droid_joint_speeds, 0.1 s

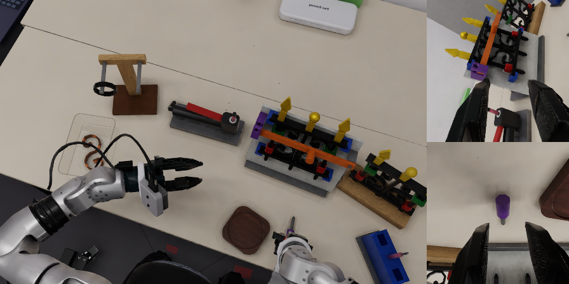R joints -82 -83 90 -43 -38 -12 60, 227 -153 55, 35 1 -94, 1 100 1, 34. L joints -16 71 -20 -21 -13 -25 -20, 274 69 174, 45 -88 -13, -54 -16 -82, 36. Camera 75 -34 922, 34 12 -93, 32 -95 0

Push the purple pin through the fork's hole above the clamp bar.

[0.01, -0.04, 0.01, -0.04, -0.02, 0.04, 0.00, 0.58, 0.00, 0.00, 0.00, 0.00, 0.00, 0.00, 0.00, 0.56]
